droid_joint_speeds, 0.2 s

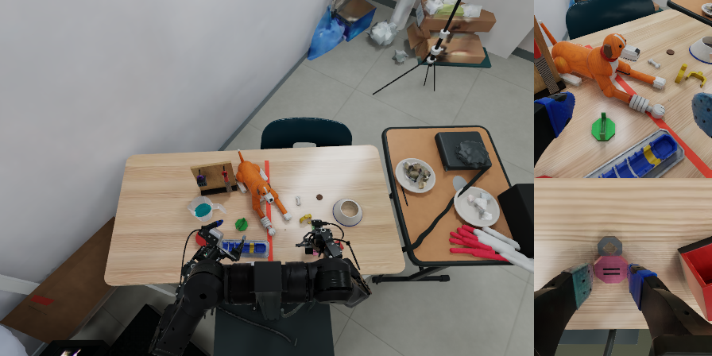R joints 1 28 -25 83 33 -19 -69, 192 -187 15, 1 0 -100, -1 -100 0, 27. L joints 45 -33 -8 118 -22 -25 -5, 221 123 220, 78 -57 -26, -58 -81 4, 94. Camera -122 -6 1276, 46 1 -89, -2 -100 -1

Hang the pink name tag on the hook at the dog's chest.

[-0.01, 0.04, 0.02, 0.06, 0.01, -0.01, -0.05, 1.00, -0.04, -0.02, -0.04, 0.05, -0.12, 0.03, 0.21, 0.42]
